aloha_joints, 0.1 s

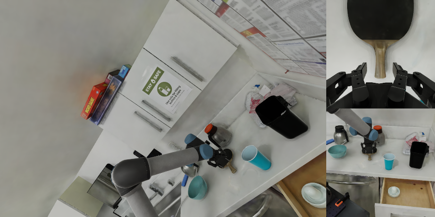R joints -188 -64 110 -136 -90 -47, 570 59 73, 0 0 -100, 64 -77 0, 52. Camera 24 -656 687, 66 75 -8, 39 -43 -82
[-3.273, -1.115, 1.925, -2.381, -1.573, -0.823, 0.61]

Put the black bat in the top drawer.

[-3.272, -1.108, 1.925, -2.390, -1.573, -0.822, 0.62]
